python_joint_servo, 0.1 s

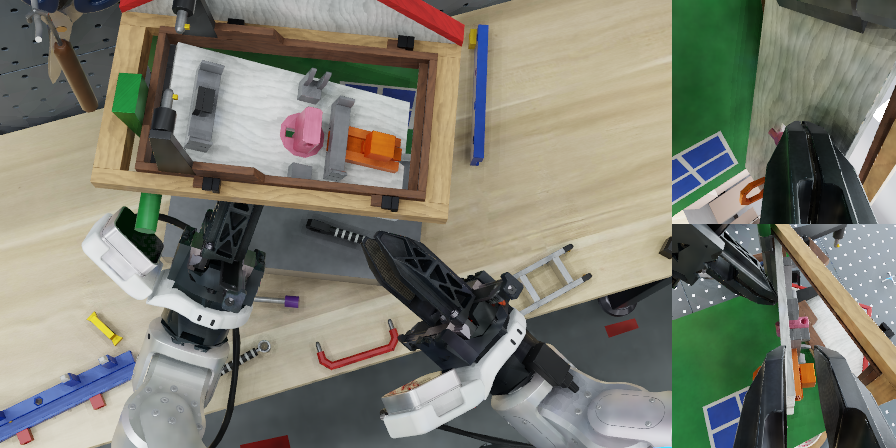R joints -29 -35 67 1 -41 15 -56, 250 -6 199, 75 57 33, -10 -40 91, 15. L joints -30 2 17 31 -57 29 -66, 322 64 211, 66 -54 53, -57 10 82, 0. Camera 116 59 791, 26 -6 -96, -24 -97 0
right.servo_j([-0.505, -0.610, 1.177, 0.010, -0.723, 0.256, -0.984])
right.gripper.move(0.015)
left.servo_j([-0.521, 0.043, 0.291, 0.538, -0.999, 0.509, -1.154])
left.gripper.move(0.000)

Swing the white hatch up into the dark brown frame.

right.servo_j([-0.517, -0.559, 1.140, 0.107, -0.584, 0.071, -1.071])
right.gripper.move(0.016)
left.servo_j([-0.505, 0.035, 0.293, 0.477, -1.012, 0.534, -1.114])
